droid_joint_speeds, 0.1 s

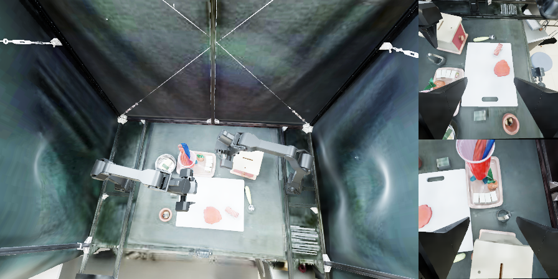R joints -24 101 84 -51 -5 -12, 144 -79 161, 6 38 -92, 99 -17 -1, 85. L joints -10 91 87 -51 -5 -7, -67 59 224, -3 -57 -82, -100 5 0, 85. Camera -245 -32 1245, 40 2 -92, 2 -100 -2

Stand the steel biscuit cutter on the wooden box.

[-0.29, 0.69, 0.47, -0.32, 0.10, -0.03, 0.00, 0.00, 0.00, 0.00, 0.00, 0.00, 0.00, 0.00]
